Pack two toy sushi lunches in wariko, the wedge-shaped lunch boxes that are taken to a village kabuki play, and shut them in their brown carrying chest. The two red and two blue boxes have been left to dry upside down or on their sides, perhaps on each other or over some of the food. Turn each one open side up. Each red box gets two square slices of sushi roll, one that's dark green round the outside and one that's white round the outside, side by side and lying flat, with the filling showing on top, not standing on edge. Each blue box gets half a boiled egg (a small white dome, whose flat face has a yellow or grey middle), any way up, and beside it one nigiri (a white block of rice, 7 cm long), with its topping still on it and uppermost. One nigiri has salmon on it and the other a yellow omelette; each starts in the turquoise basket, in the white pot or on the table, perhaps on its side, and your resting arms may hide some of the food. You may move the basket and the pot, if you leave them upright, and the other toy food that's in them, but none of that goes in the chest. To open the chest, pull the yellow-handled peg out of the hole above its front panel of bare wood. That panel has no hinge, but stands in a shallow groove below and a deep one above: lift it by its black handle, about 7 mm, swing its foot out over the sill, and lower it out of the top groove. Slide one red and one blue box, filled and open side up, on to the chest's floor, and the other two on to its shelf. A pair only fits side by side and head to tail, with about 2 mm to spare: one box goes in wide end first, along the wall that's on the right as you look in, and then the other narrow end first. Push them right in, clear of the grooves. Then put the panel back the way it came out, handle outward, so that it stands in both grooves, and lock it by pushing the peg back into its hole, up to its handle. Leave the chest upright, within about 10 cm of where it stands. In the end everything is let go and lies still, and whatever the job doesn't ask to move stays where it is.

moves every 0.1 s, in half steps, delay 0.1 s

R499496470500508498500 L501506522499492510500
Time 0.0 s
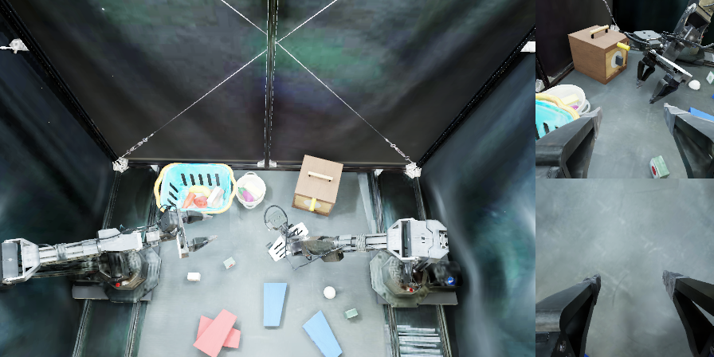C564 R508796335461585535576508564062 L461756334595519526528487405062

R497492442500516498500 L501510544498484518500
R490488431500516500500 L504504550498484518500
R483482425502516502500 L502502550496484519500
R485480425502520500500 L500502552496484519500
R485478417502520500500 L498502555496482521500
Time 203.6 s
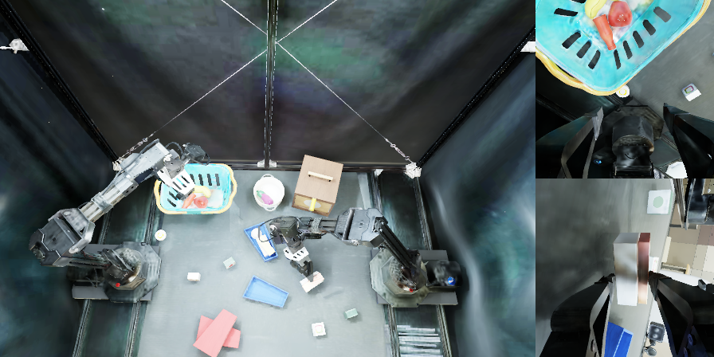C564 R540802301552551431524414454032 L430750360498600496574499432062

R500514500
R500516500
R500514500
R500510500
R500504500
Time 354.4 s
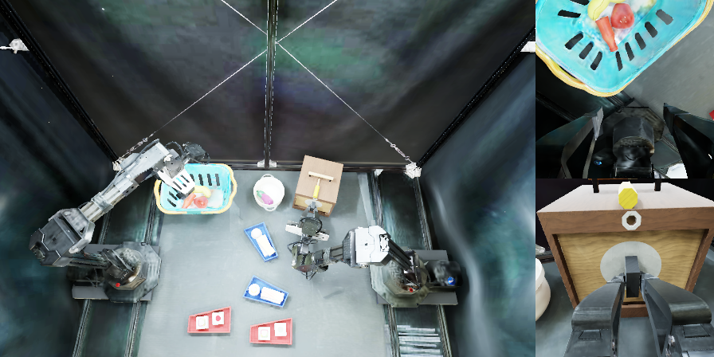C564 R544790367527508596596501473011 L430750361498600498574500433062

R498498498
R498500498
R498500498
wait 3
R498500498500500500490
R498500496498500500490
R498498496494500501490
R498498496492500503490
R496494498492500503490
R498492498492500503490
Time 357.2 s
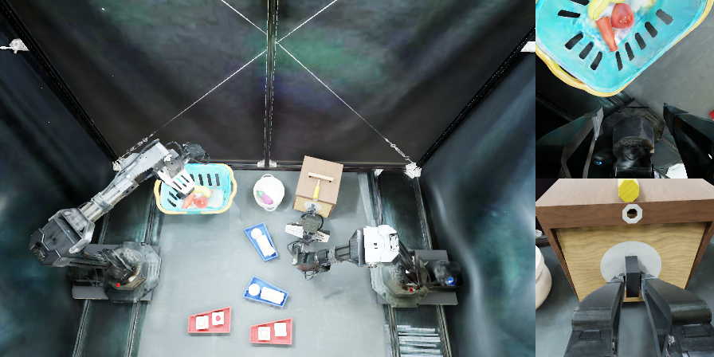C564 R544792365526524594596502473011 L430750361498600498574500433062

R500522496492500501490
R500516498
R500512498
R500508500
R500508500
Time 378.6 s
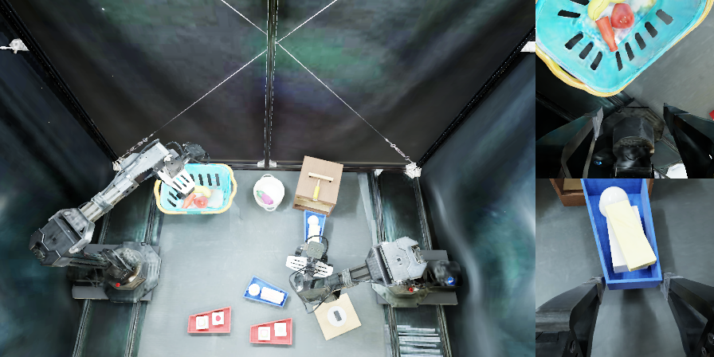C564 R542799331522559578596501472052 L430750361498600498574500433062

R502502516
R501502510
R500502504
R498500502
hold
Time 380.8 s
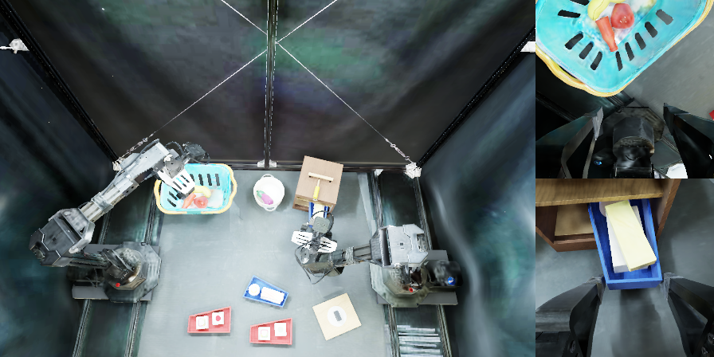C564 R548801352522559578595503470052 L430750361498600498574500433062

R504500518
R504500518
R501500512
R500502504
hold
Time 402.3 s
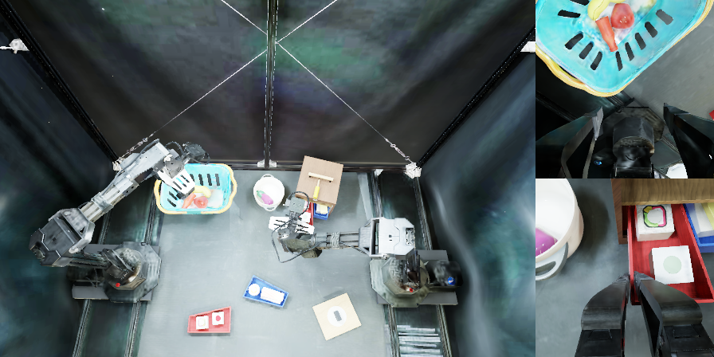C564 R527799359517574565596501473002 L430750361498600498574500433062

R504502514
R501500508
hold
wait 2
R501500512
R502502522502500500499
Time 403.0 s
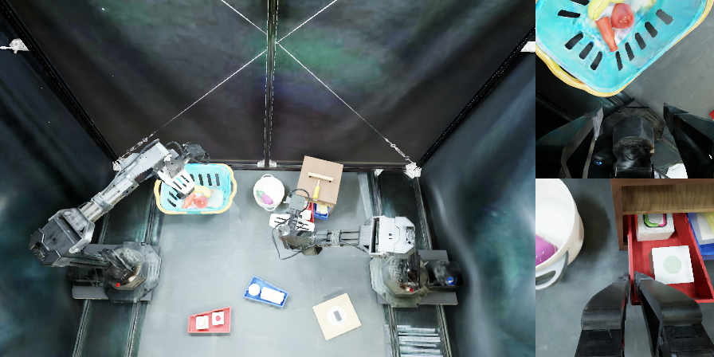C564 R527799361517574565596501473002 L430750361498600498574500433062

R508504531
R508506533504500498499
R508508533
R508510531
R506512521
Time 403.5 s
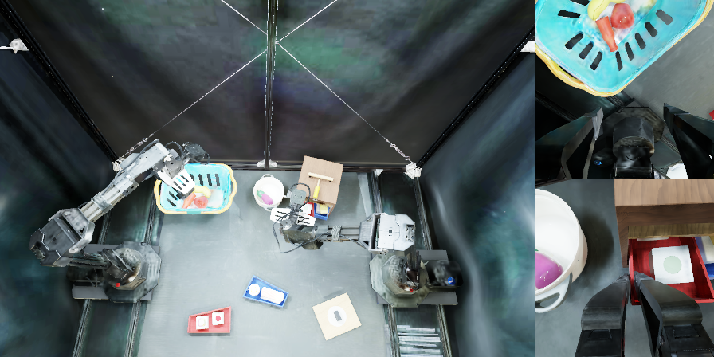C564 R528798367517573567596502474002 L430750361498600498574500433062

R505514509
R502514502
R502512500
R502512500500500496519
R502512500500500496519
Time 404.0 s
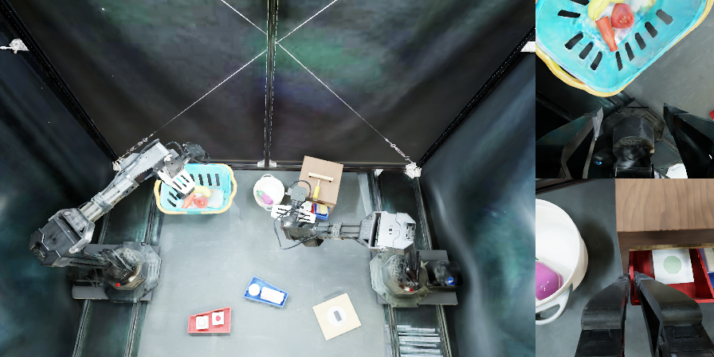C564 R529798370517572567596503473004 L430750361498600498574500433062

R502512500500500496513
R502514498
R500514498
R502514498
R500514498
R500488496
R499466494
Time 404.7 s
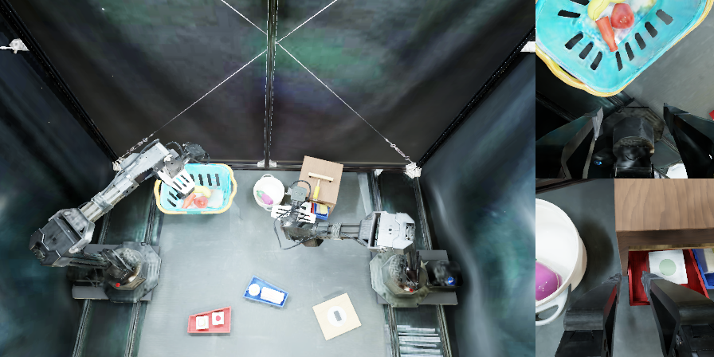C564 R529798370517572567596501474019 L430750361498600498574500433062

R495444489
R490430487
R493450458
R496472430
R507502417506498501509
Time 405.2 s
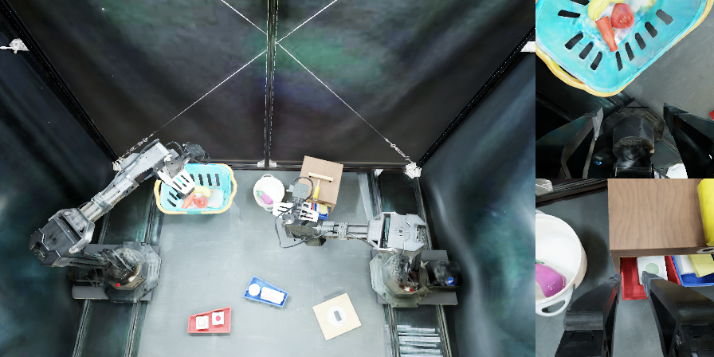C564 R530788366519572567596500473019 L430750361498600498574500433062

R519520421512498499509
R536540448521500494522
R547554470527500491518
R555564484531500488527
R557570485533500486519
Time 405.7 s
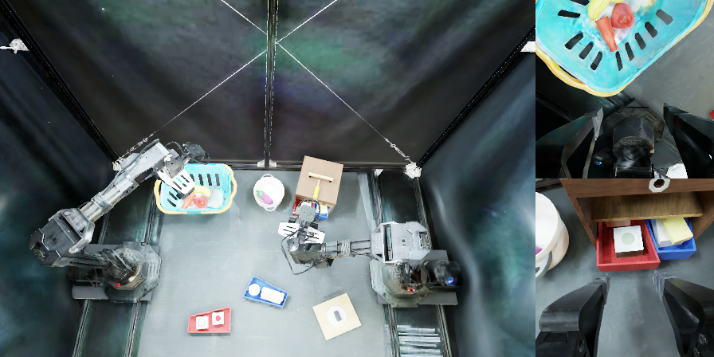C564 R536793355520562576596503472047 L430750361498600498574500433062

R537548490521498490510
R519528492511498491500
R509514495503498494500
R507514495
R507512495
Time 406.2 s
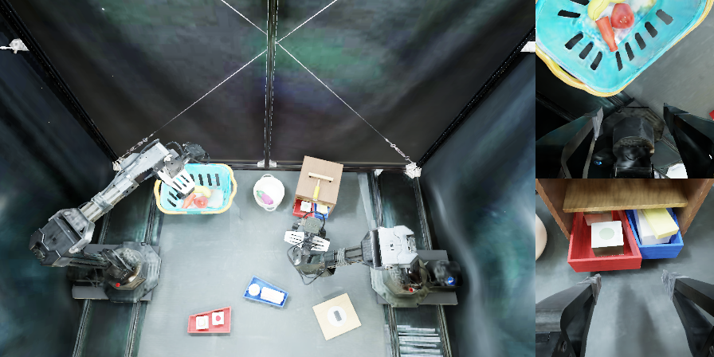C564 R542799354522552582596502473061 L430750361498600498574500433062

R506512495
R506512495
R505512493
R505512493
R505512493
R505512493
R506512495
R504510496
R504506498
R504506498
R504506498
R502504498
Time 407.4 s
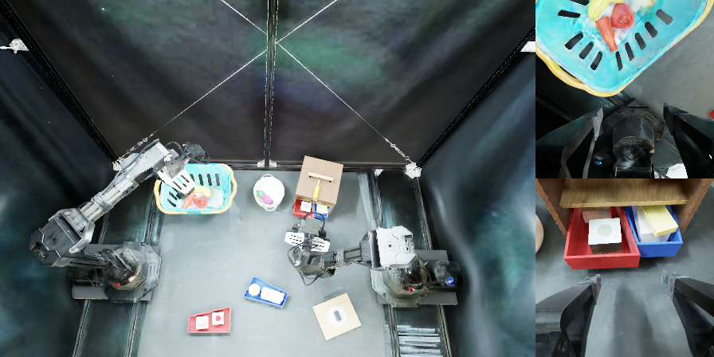C564 R542800353522552583596501473061 L430750361498600498574500433062

hold
hold
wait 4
R506500513
R509498529
R511500541
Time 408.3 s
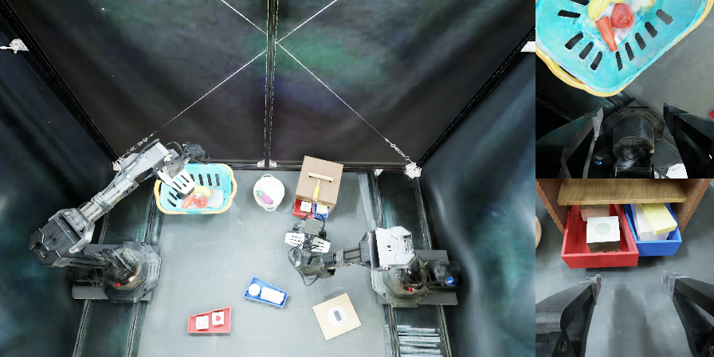C564 R542801354522551583596500474061 L430750361498600498574500433062

R514498551
R514496551
R512494549
R512492549
R512490549
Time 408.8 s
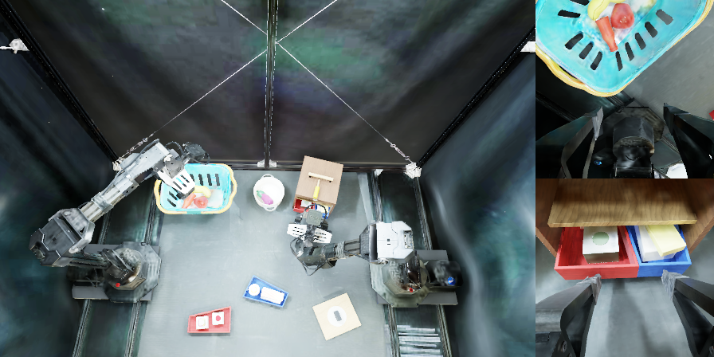C564 R545802362523551583596500474061 L430750361498600498574500433062

R511490543
R508490535
R505490530
R505490528
R504490522
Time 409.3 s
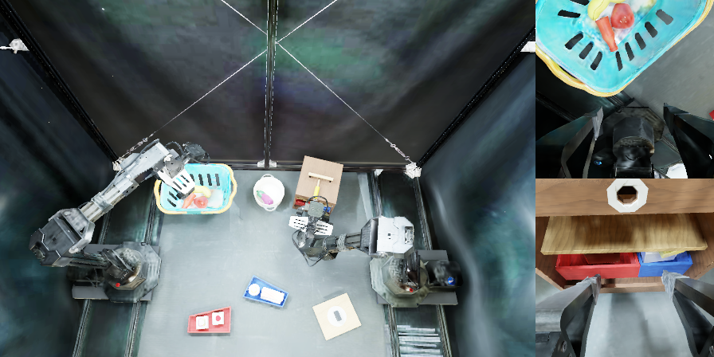C564 R547802369523551583596500474061 L430750361498600498574500433062

R504490516
R501490510
R501490510
R495490489
R490490469
R485486453
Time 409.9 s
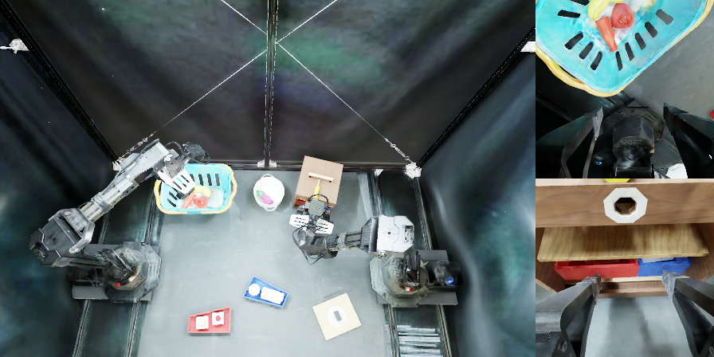C564 R547802369524551582596500473061 L430750361498600498574500433062

R480486448
R481484456
R483484476501500506500
R484482482501500508500
R484482484501502506500
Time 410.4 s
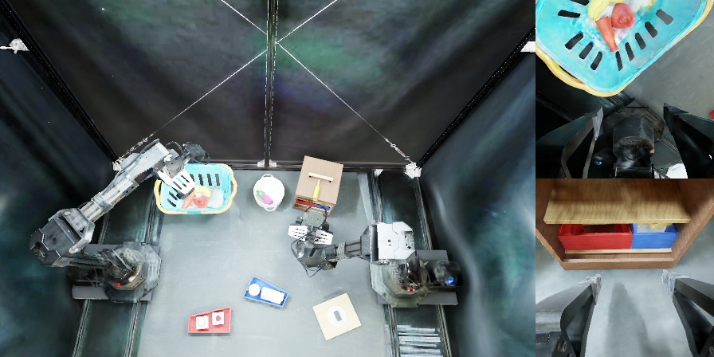C564 R546801360524551583596498474061 L430750361498600498574500433062

R484482482501502506500
R484482484
R484484484
R484484486
R484482484
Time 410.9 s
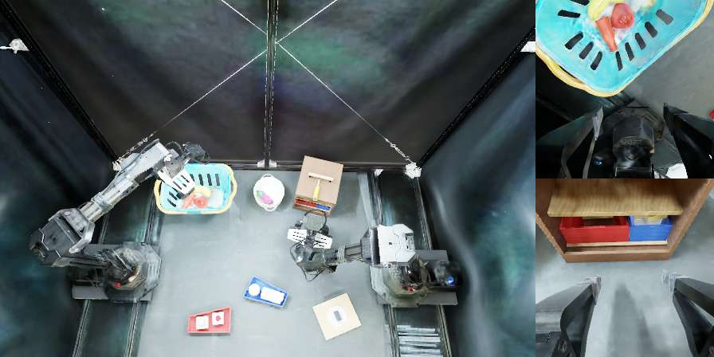C564 R545800356524551583596498473061 L430750361498600498574500433062

R483484488501498506500
R485486496
R488488499
R490488501
R490488501
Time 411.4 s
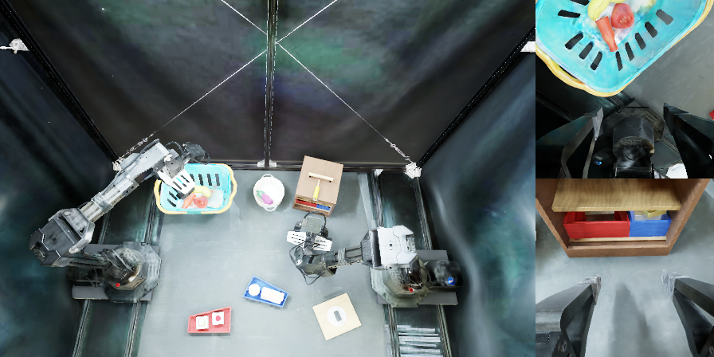C564 R544800354524551583596499473061 L430750361498600498574500433062

R490488501
R490488501
R490488501
R490490501
R492494501
R496496500
R496498500
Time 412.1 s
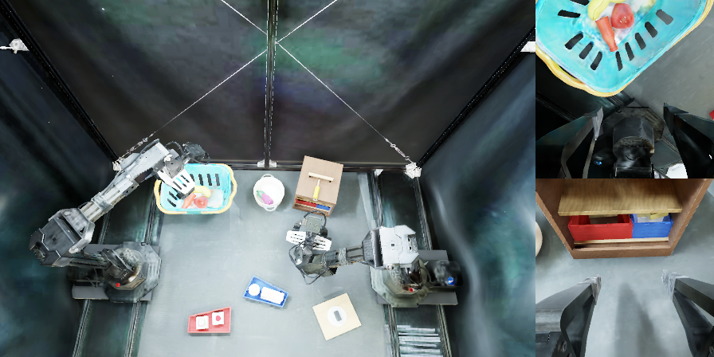C564 R543798354523551583596501473061 L430750361498600498574500433062

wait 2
R489498471500484500500
R477496442500466500500
R467498405502446500500
R463498385502434500500
R464500377502430500500
R464500377502428500500
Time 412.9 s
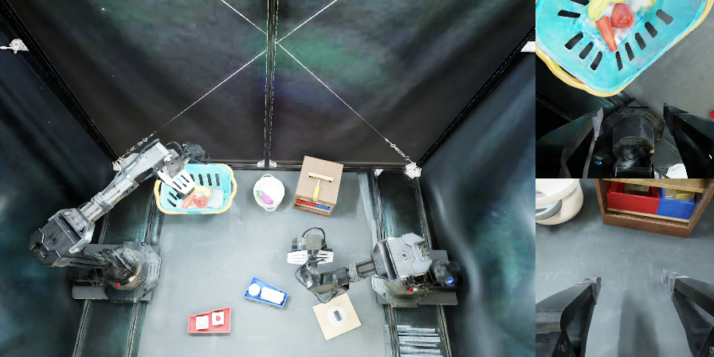C564 R536797338494550586600502506061 L430750361498600498574500433062

R466500379504430500500
R466500377504430500500
R466500377504428500500
R466500377504428498500
R468502379504430498500
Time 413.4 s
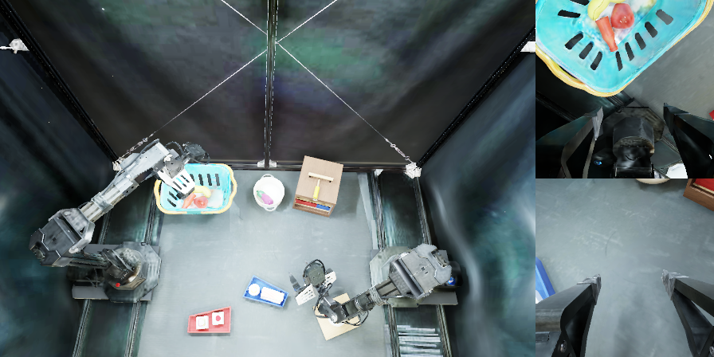C564 R526796309449548571582503557061 L430750361498600498574500433062

R468502379504430500500
R474504394506438497500
R478502410504448498500
R488504451504470498500
R498506480504486498500
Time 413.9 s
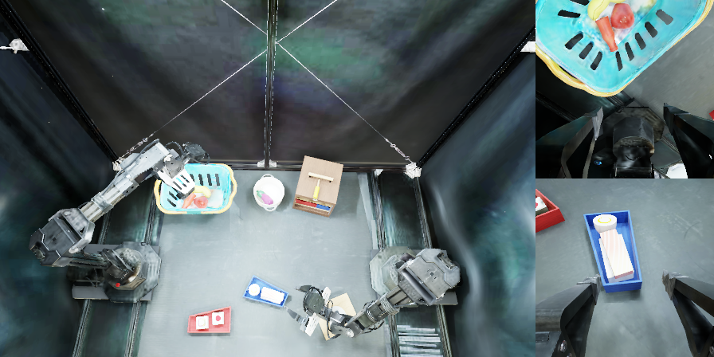C564 R518795285422547542549502587061 L430750361498600498574500433062

R504506498
R506508503
R506508503
R506508503
R506510503
R506508503
R506508503
R506508503
R504506502
R504506502
R504506502
R504506502
R506528501
R506544501
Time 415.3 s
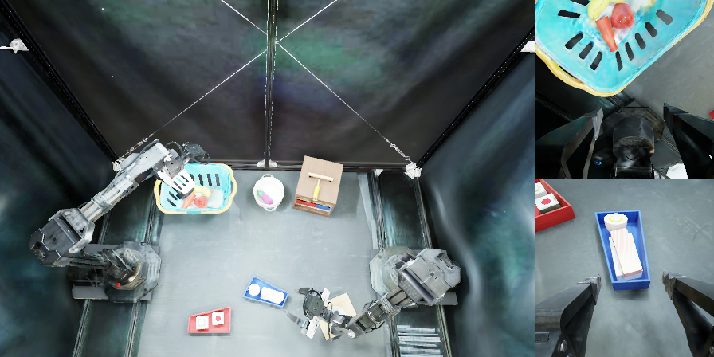C564 R518795284421546540546502589061 L430750361498600498574500433062

R506546503
R507544505
R507542505
R509540505504498496500
R509532505504498496500
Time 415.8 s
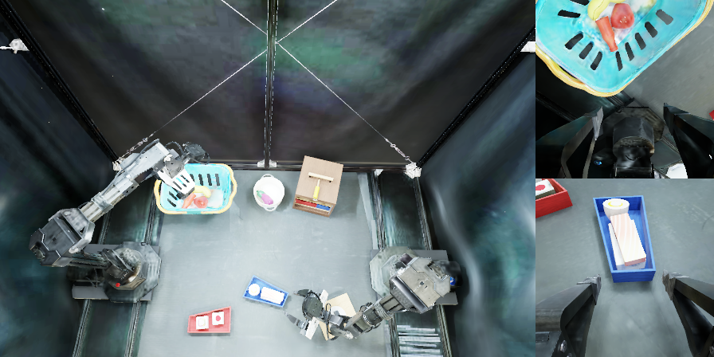C564 R518802283420546539545502589061 L430750361498600498574500433062

R509530505504500496500
R509528507
R507526505
R505518506
R504512504
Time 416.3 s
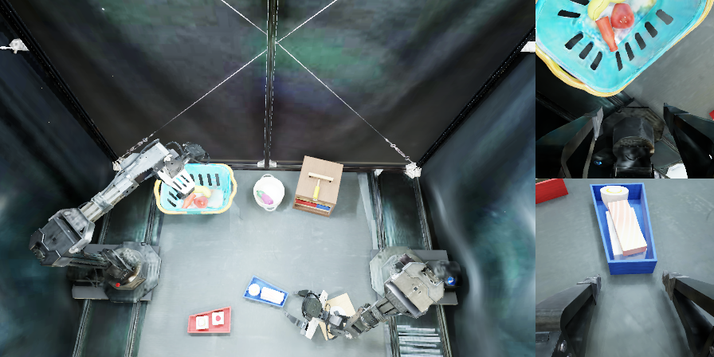C564 R518806283421547539545501589061 L430750361498600498574500433062

R502504504
R502500502
R502502504
hold
hold
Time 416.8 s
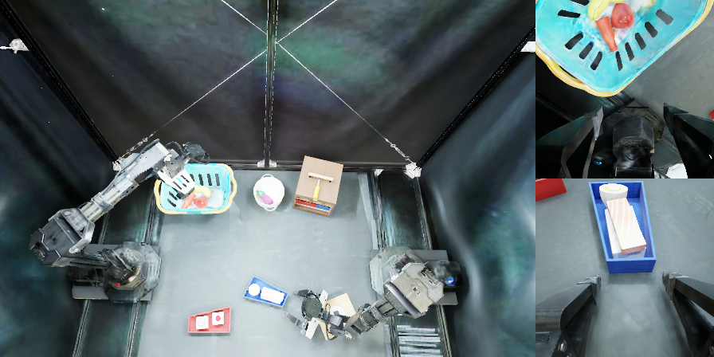C564 R518806284421547540545500589061 L430750361498600498574500433062

hold
R489502505
R477502511
R468504516
R462508522
R476508517
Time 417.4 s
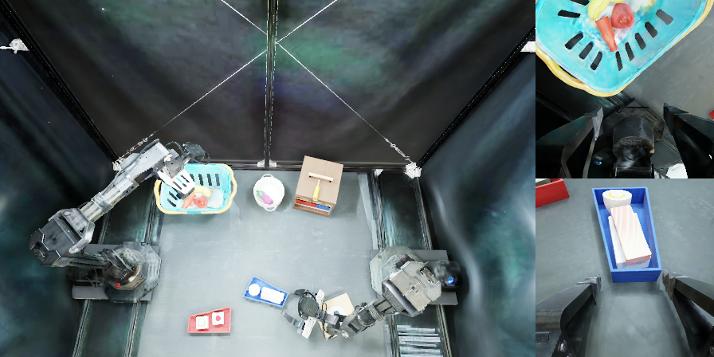C564 R515806284421547539544501590061 L430750361498600498574500433062

R487508512
R496508504
R498506504
R498506504
R498506504
R498506504500500500460
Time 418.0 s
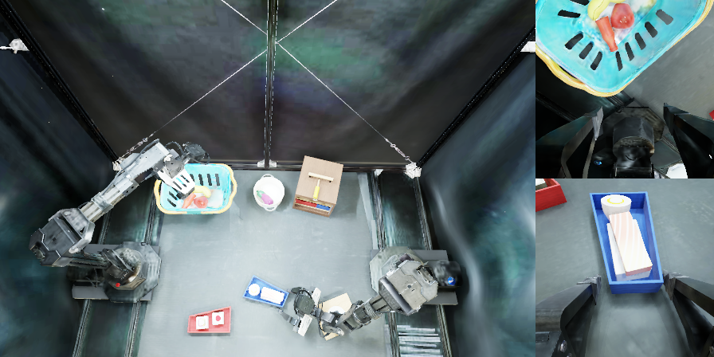C564 R513806286421547539545501589061 L430750361498600498574500433062

R498506504500500500460
R500506504500502500460
R501506506500502500460
R501508506500502500460
R501478510500504500490
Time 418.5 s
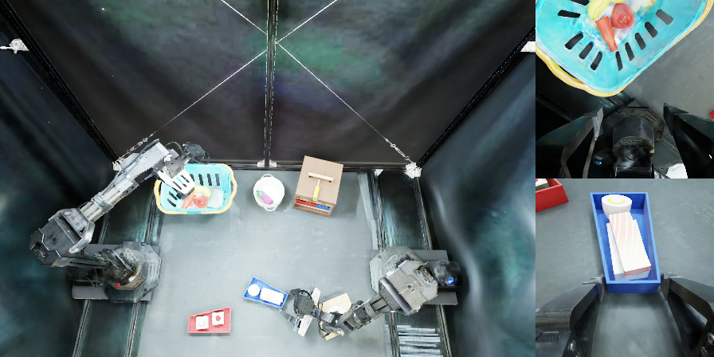C564 R512806285420547539544501590052 L430750361498600498574500433062

R503448510
R513442525500520500490
R523452542498536500490
R528468551498544500490
R528474547498546502490
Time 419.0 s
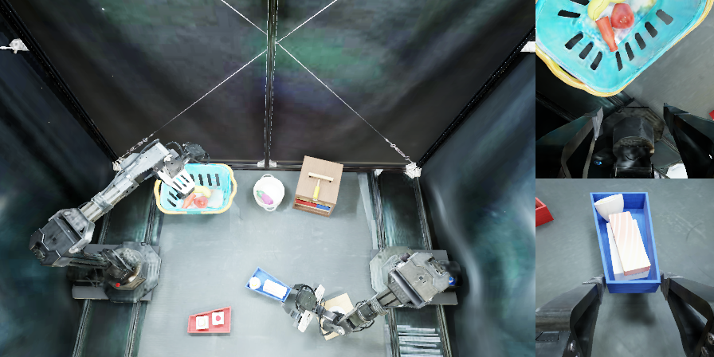C564 R515798291427548549556499583052 L430750361498600498574500433062

R527478545498546504490
R527480545500546504490
R527480545500546502490
R528482547500546500490
R528484551500546500490
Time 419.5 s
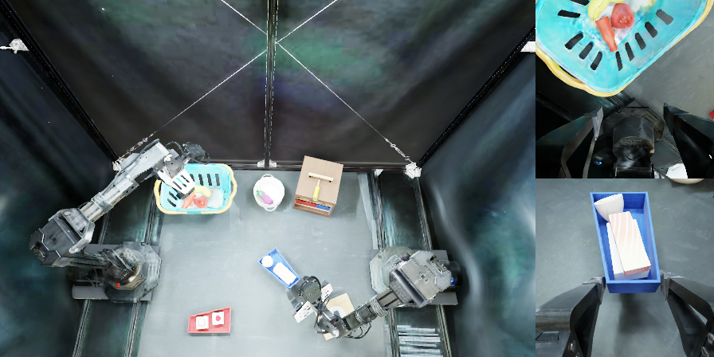C564 R522794300447547570580501560052 L430750361498600498574500433062

R528484555500548502490
R530486553502548502490
R530486553502548500490
R530488553502546500490
R530488553502546500490
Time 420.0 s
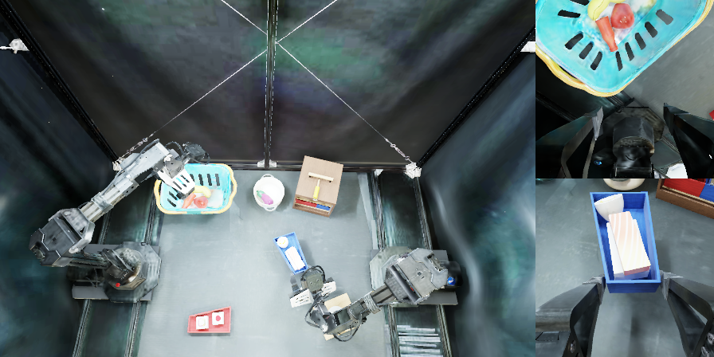C564 R529791311473547584595501530052 L430750361498600498574500433062

R530490553502546498490
R532490551502548498490
R532488551500548500490
R532488551502546500490
R530488549502546500490
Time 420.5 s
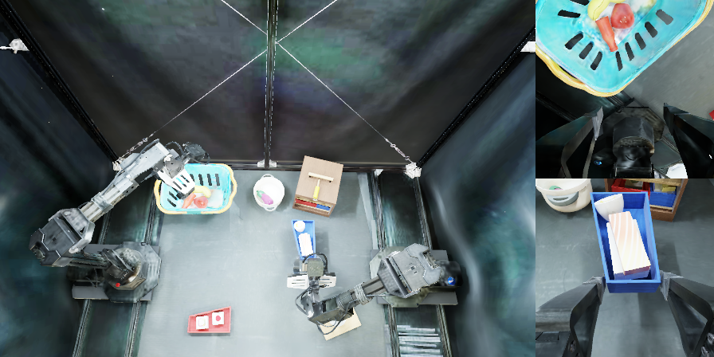C564 R536787321503548588600501496052 L430750361498600498574500433062

R530488547502544500490
R518494532502530500490
R508500517502516500490
R501502506
hold
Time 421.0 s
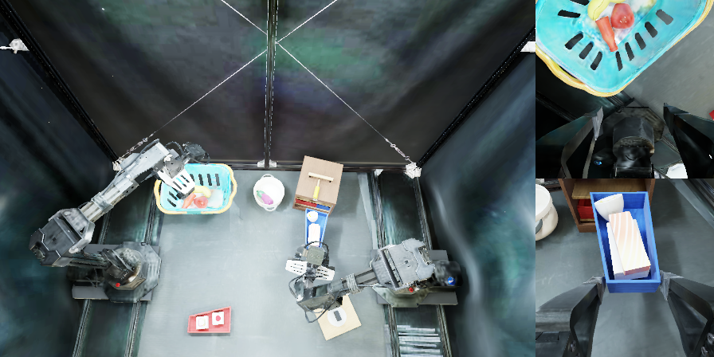C564 R541786328523547585597500474052 L430750361498600498574500433062

R498502504
R498502504
R498502504
hold
hold
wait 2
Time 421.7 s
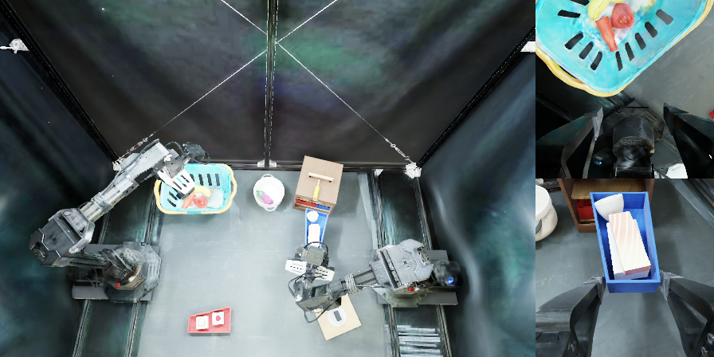C564 R541786328523547585596500473052 L430750361498600498574500433062

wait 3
R503500508500498500490
R506502513
R508500519500496500490
R510500515
R510498513
R510498513
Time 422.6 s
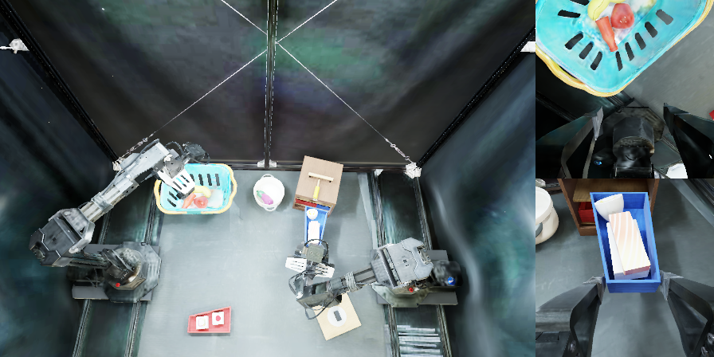C564 R541786331522546586597501475052 L430750361498600498574500433062

R512496517
R512496517500498500490
R509496511
R507498505
R506496501
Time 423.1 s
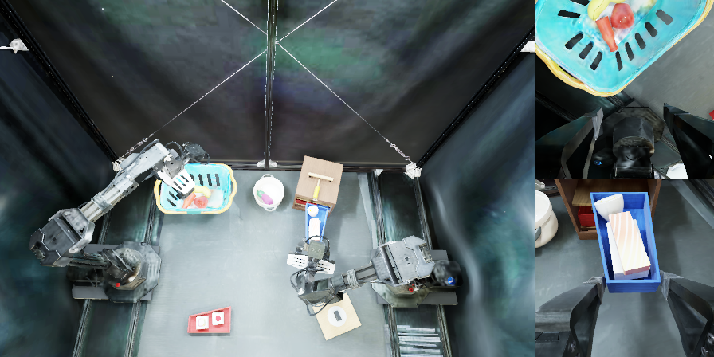C564 R542787333521546586597501476052 L430750361498600498574500433062

R506496501
R506498501
R506498501
R506498501
R506496501
R506496501
R504496502
R504498502
R504498502
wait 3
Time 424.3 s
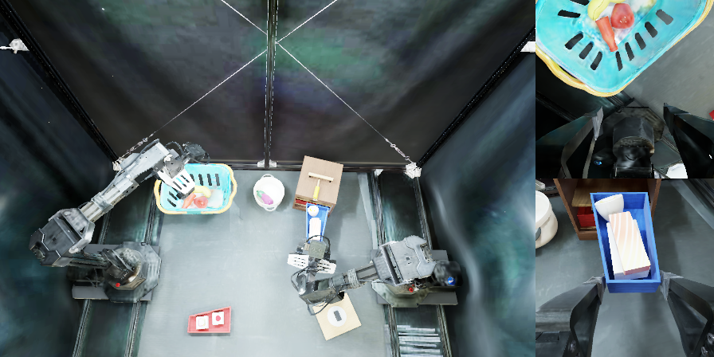C564 R543786334521546586597501476052 L430750361498600498574500433062

hold
hold
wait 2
R503500510
R506500519
R507500529
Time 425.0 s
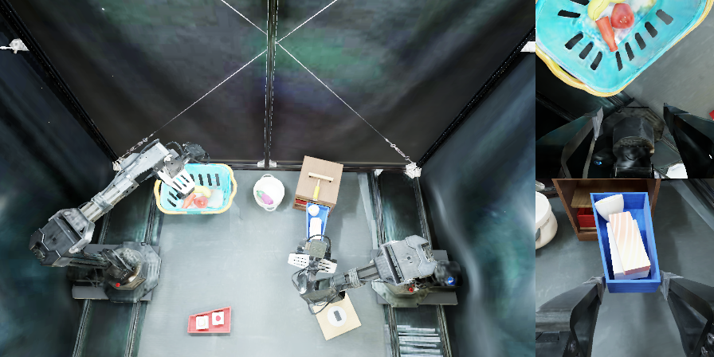C564 R543786334521546586597501476052 L430750361498600498574500433062

R508500531
R508500533
R508502533
R510502537
R511502541
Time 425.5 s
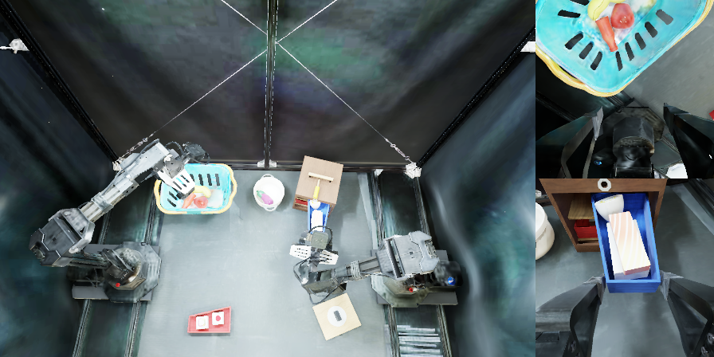C564 R545786341521546586597501476052 L430750361498600498574500433062

R513502543
R513502543
R510500535
R504500522
R504500518
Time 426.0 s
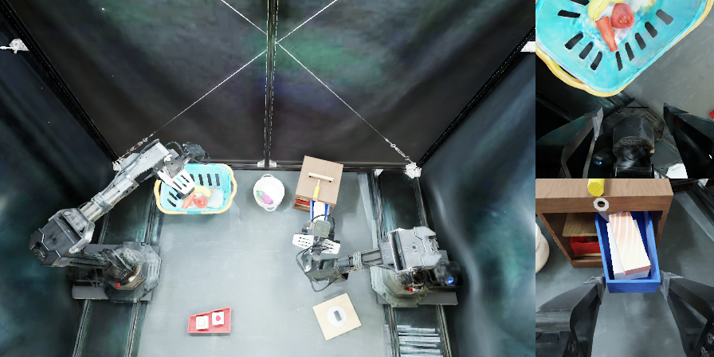C564 R547786350521546586597501475052 L430750361498600498574500433062

R504502516
R504500518
R504502518
R504500518
R504502518
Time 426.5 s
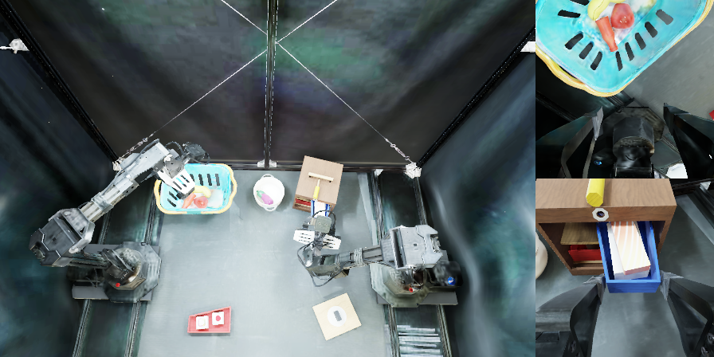C564 R548786353521546586597502476052 L430750361498600498574500433062

R504502514
R503502508
hold
hold
hold
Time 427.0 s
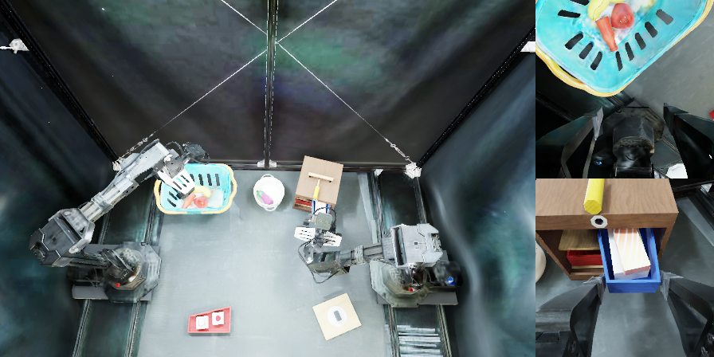C564 R549786355521546586597501476052 L430750361498600498574500433062

hold
R506502513
R513502527
R520502534500500496490
R520502538
R511502525
R505500511
